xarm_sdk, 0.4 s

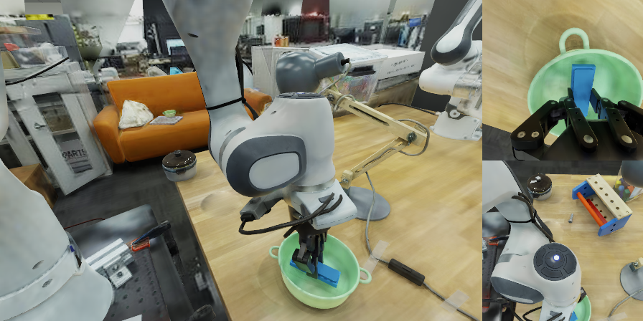R 427 -160 37, 7 -16 -99, 91 41 0, 31. Camera 165 -338 455, 44 75 -49, 85 -53 -5
arm.set_servo_cartesian([427.2, -160.1, 37.4, -180.0, 9.8, 114.3])
arm.set_gripper_position(303)

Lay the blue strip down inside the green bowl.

arm.set_servo_cartesian([429.0, -160.9, 22.8, -180.4, 10.0, 114.6])
arm.set_gripper_position(0)
